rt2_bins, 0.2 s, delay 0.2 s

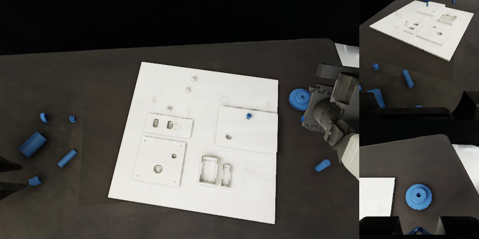R 456 -358 60, 69 -16 -70, -23 -97 0, 11. L 348 314 69, 29 -81 -51, -94 -34 -1, 42. Camera 154 -14 735, 42 -4 -91, -7 -100 1

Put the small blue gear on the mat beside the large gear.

0 128 128 130 128 126 128 235 128 128 128 128 128 128 111
